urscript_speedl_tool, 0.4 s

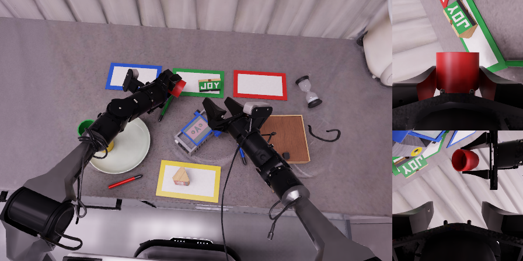R 64 595 304, -52 16 84, -73 -60 -34, 80. L -65 658 395, 54 50 68, -44 85 -27, 54. Camera 762, 1 94 35, 100 -1 0

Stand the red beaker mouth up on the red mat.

speedl(in_tool([0.002, 0.000, 0.001, 0.00, 0.00, 0.00]), a=5) # right
rq_move(17) # right
speedl(in_tool([0.062, -0.037, -0.003, -0.03, 0.45, -0.58]), a=5) # left
rq_move(218) # left
